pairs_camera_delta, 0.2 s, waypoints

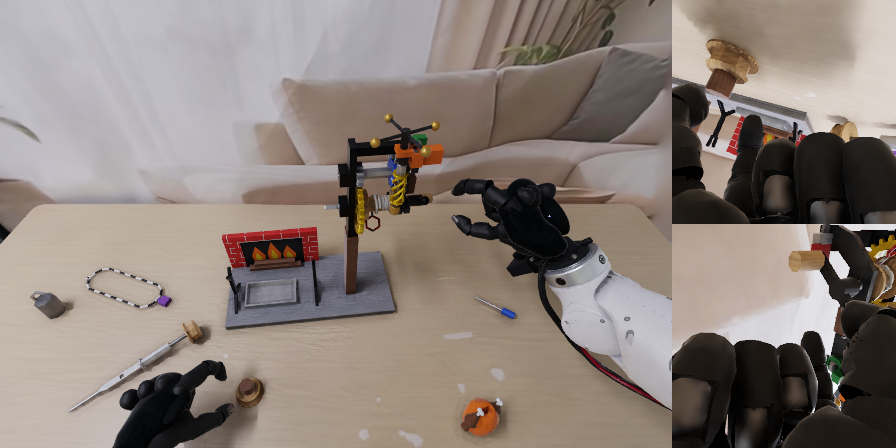R 190 -29 536, -94 -1 34, 2 100 9, 25, tips -11 -134 200, 8 -166 202, -4 -123 119, -5 -129 104, 21 -117 97. L -177 265 542, 81 11 58, -38 -66 65, 34, tips -20 135 205, 1 173 195, -4 127 108, 4 136 94, 15 128 80. Camera 622, -1 -70 -72

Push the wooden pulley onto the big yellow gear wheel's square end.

R: rotation rx=+0.0 ry=+0.0 rz=+0.1 grip=+3 thumb thumb_x=+1 thumb_y=+0 thumb_z=+0 index index_x=+0 index_y=+1 index_z=+0 ring ring_x=+0 ring_y=+0 ring_z=+0 little little_x=+0 little_y=+0 little_z=+0 | L: position x=+5 y=+0 z=+3 rotation rx=+0.0 ry=-0.3 rz=-0.3
